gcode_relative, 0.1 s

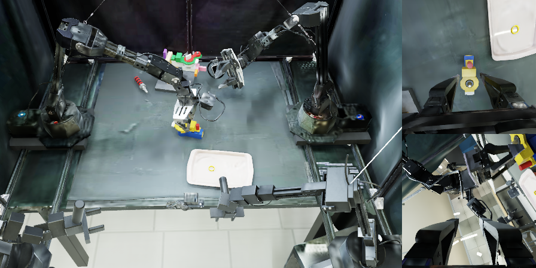R 58 -107 200, -79 62 6, -35 -36 -86, 31. L -18 2 69, -7 -21 -98, -96 28 1, 53. Camera -883 -16 1017, 65 -2 -76, -2 -100 0

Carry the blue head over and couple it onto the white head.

T1 G91 G1 X0.0 Y0.0 Z0.0 A0.0 B0.0 C0.0 S31.8
T2 G91 G1 X-0.2 Y-1.0 Z1.5 A-0.1 B0.0 C0.3 S54.2
